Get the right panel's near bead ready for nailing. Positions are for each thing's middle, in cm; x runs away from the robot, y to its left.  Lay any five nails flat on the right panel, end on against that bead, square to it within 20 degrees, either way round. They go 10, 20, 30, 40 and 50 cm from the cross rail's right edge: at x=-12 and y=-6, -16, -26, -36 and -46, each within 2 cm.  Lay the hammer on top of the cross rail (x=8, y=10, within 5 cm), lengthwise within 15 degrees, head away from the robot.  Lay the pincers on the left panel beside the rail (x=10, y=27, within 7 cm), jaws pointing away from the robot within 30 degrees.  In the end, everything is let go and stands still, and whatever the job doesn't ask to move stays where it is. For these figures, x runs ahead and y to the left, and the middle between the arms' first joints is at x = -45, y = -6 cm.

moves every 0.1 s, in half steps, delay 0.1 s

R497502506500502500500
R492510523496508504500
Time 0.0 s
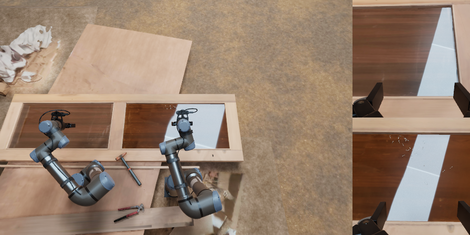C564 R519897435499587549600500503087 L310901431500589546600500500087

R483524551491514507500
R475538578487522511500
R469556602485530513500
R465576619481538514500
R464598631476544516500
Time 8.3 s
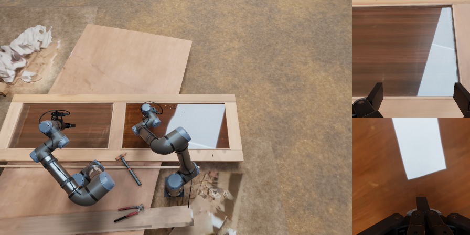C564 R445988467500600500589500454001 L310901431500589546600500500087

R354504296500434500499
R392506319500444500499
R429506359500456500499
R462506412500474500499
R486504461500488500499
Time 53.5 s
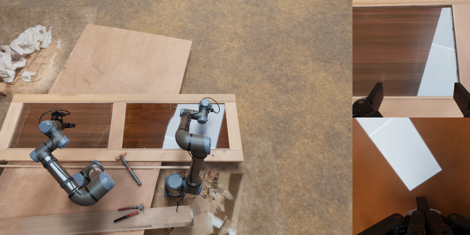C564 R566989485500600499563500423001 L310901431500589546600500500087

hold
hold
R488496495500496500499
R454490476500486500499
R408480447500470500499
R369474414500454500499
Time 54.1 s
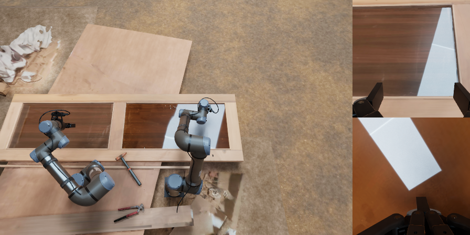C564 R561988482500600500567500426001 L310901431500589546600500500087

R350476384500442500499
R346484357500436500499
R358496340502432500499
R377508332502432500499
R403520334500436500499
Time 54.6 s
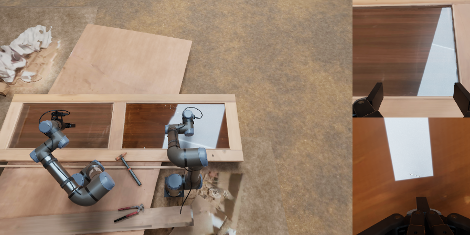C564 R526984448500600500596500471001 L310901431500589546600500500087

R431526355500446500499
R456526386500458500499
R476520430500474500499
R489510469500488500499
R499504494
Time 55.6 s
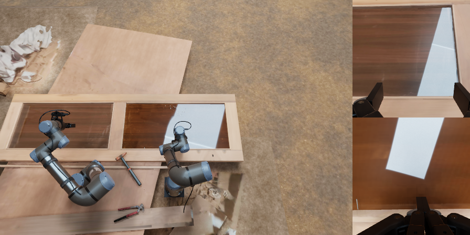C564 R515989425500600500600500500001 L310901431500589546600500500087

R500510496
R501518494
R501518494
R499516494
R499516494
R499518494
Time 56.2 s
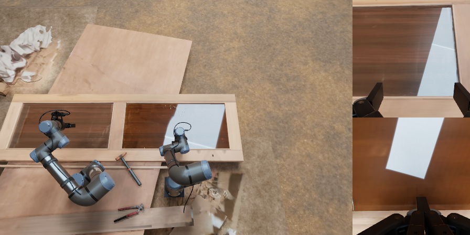C564 R515993423500600500600500500001 L310901431500589546600500500087

R500512496
R500508496
R500506498
R500506498500500500514
R500502500500500500513
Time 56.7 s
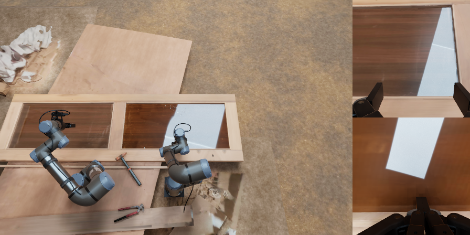C564 R515995423500600500600500500001 L310901431500589546600500500087

R500498500500500500512
R500496500
R500484502500500500540
R499474506500500500540
R499468508500500500540
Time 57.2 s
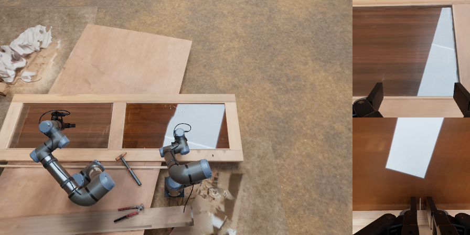C564 R515993422500600499600500500029 L310901431500589546600500500087

R499468506502500500540
R500478504502500500540
R500488504502500500532
R500498504500500500519
R500500502500500500506
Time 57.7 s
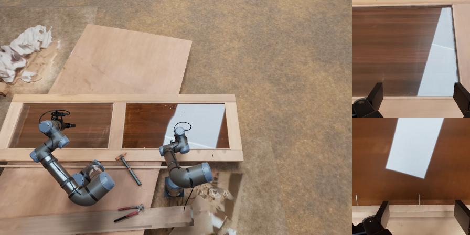C564 R515989423500600500600500500087 L310901431500589546600500500087

R502500502
hold
hold
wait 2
R498486504
R497452510
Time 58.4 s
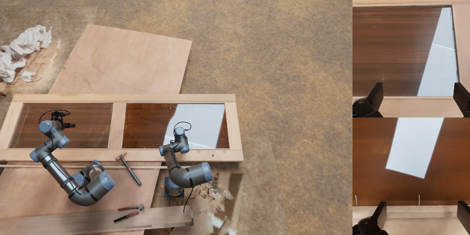C564 R515989423500600500600500500087 L310901431500589546600500500087

R495406514
R497368510
R500354498
R503368488
R503408486
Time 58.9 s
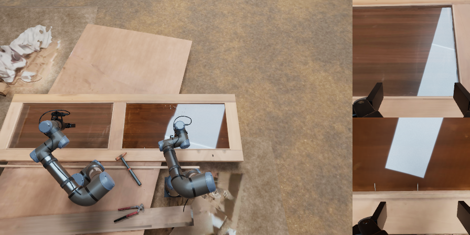C564 R515965425500600500600500500087 L310901431500589546600500500087

R503458492
R500490496
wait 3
L504504502
L512512505498500498500
L525528512495498493500
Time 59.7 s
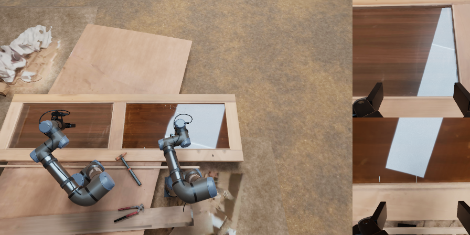C564 R515956423500600500600500500087 L311901431500589546600500500087

L541544518493498491500
L558558521489496489500
L574570521487496489500
L589582520485494487500
L603594515483494488500
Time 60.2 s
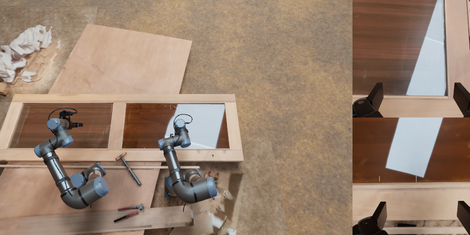C564 R515956423500600500600500500087 L323913435506592539600492503087

L616600509481494488500
L627606498481492492500
L634612484480492494500
L640614467480492498500
L639616452480492500500
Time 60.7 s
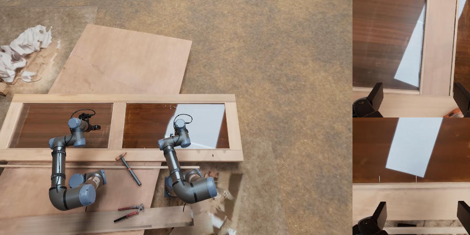C564 R515956423500600500600500500087 L351936435510596526599486510087

L636612436484490503500
L628610423486490505500
L616604412487492507500
L603600407489492509500
L587590404493492509500
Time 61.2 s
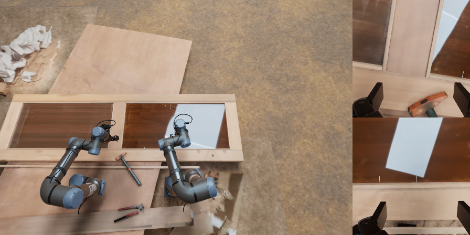C564 R515956423500600500600500500087 L381961419506599514598491519087

L573582404495494510500
L558570411497494508500
L545560420497496508500
L532548433499496506500
L521534450
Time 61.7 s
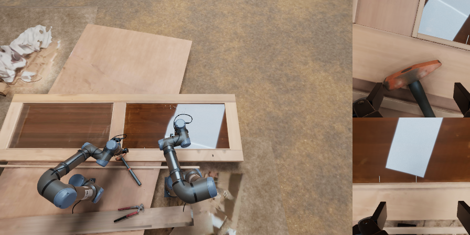C564 R515956423500600500600500500087 L395978399499599511597498524087

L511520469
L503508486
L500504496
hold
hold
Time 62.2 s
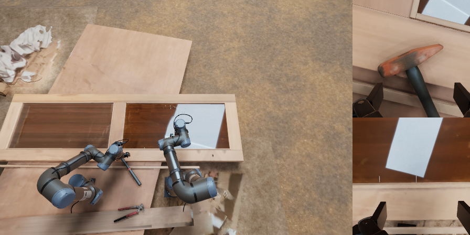C564 R515956423500600500600500500087 L398982394498599511597499524087

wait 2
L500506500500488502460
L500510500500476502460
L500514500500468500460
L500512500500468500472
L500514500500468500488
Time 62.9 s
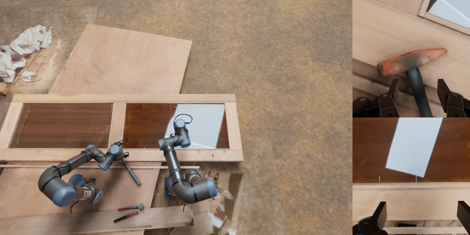C564 R515956423500600500600500500087 L397984393496599510592500538049

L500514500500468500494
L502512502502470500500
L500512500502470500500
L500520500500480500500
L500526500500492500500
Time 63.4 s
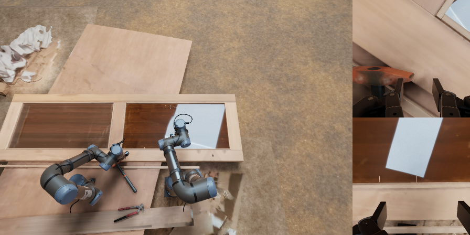C564 R515956423500600500600500500087 L397987393493599510581500559039

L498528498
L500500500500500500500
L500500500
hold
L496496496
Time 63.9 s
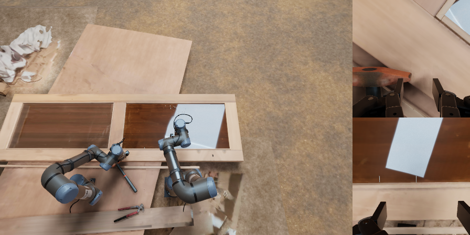C564 R515956423500600500600500500087 L398987394494599510579499561039

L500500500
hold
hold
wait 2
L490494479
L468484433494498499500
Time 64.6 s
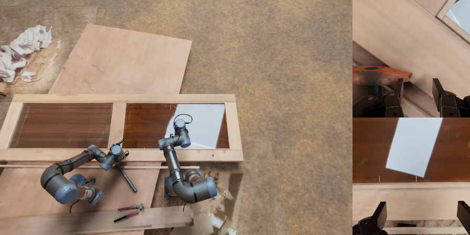C564 R515956423500600500600500500087 L398987393494599510579499561039

L450480391492496497500
L455484401492496495500
L477494446
L493498485
hold
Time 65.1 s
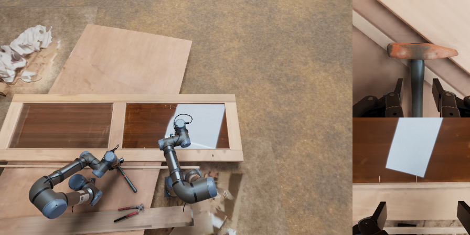C564 R515956423500600500600500500087 L390984377495600506578500562039

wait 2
L502510498
L502518498
L502526496
L502526496
L502526496
